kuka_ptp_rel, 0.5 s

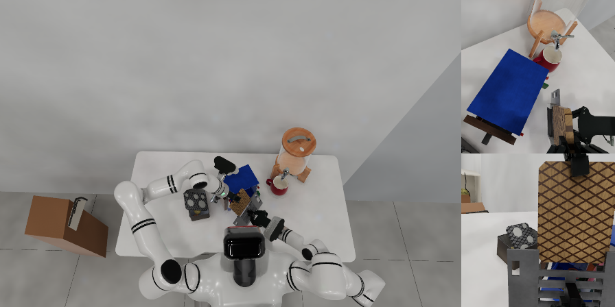R joints -11 92 -136 -107 52 11 -43, 301 -65 139, 60 62 -50, 77 -61 18, 14. L joints -76 -69 129 99 -97 -69 -35, 323 8 296, 10 -41 -91, -63 -73 26, 10. Camera -93 44 1396, 50 -1 -87, -3 -100 0

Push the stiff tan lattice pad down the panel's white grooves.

R: PTP_REL {A1 -0.07, A2 0.07, A3 0.02, A4 -0.03, A5 -0.05, A6 0.03, A7 -0.02}
R: GRIP(0.0)
L: PTP_REL {A1 1.83, A2 -6.28, A3 5.31, A4 -0.58, A5 7.58, A6 4.98, A7 -2.30}
L: GRIP(0.0)
